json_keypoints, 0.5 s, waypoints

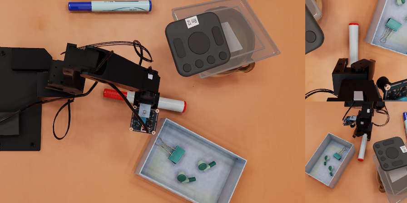R 107 -28 37, 14 -4 -99, -20 -98 1, 37. Camera -23 -113 704, 21 12 -97, 98 -5 20
{"arm": {"points": [90.0, -23.3, 155.2, 113.1, -0.3, 36.2, 101.6, -56.5, 36.9]}}

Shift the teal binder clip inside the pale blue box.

{"arm": {"points": [142.5, -83.0, 201.9, 166.7, -64.1, 82.3, 137.7, -114.4, 82.6]}}
